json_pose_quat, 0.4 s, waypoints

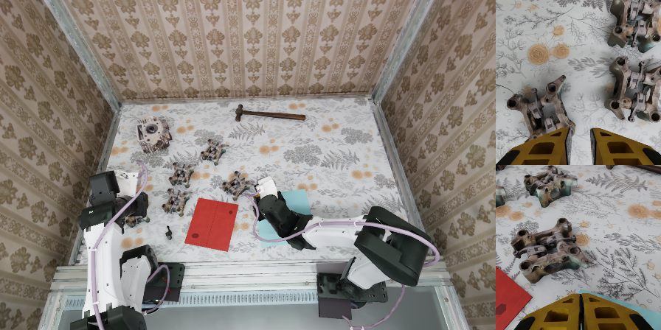R 252 -19 100, 76 42 -49, 48 -88 0, 0. L 191 353 141, 55 5 -84, 9 -100 0, 13. Camera -152 -30 946, 52 6 -85, 7 -100 -3
{"right": {"position": [0.252, -0.019, 0.100], "rotation": [0.127, -0.837, -0.214, -0.487], "gripper": 0.000}, "left": {"position": [0.191, 0.353, 0.141], "rotation": [0.012, -0.957, -0.045, -0.286], "gripper": 0.013}}

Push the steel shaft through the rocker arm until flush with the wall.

{"right": {"gripper": 0.079}, "left": {"position": [0.191, 0.354, 0.141], "rotation": [0.013, -0.957, -0.046, -0.287], "gripper": 0.092}}
